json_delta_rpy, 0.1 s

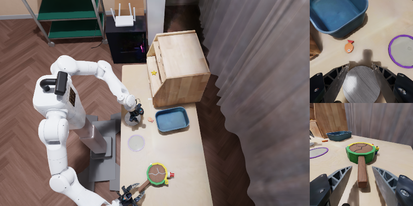R 399 -482 52, 75 53 -38, 58 -82 0, 51. L 421 1 58, 29 -18 -94, -51 -86 0, 57. Camera 472 -586 1431, 5 46 -89, 100 -9 1

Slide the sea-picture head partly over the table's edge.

{"right": {"rotation": {"roll": -0.1, "pitch": -0.1, "yaw": 0.1}, "grip": 0.58}, "left": {"grip": 0.65}}
